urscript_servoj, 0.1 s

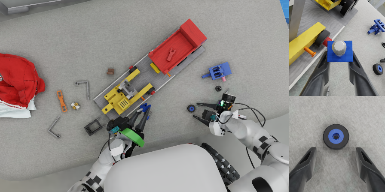R joints -13 -50 50 16 16 18 -15, 206 -184 1, 45 63 -63, 86 -49 14, 40. L joints -18 20 -57 10 -48 2 -14, 245 -7 69, 72 -67 -18, -54 -70 46, 19. Camera 204 9 1023, 9 -3 -100, -22 -97 1
servoj([-0.2215, -0.8790, 0.8782, 0.2796, 0.2856, 0.3117, -0.2605]) # right
rq_move(7) # right
servoj([-0.3058, 0.3406, -0.9879, 0.1775, -0.8417, 0.0285, -0.2419]) # left
rq_move(139) # left

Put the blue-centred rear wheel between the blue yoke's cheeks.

servoj([-0.2323, -0.8629, 0.8826, 0.2964, 0.2801, 0.3148, -0.2599]) # right
rq_move(0) # right
rq_move(255) # left
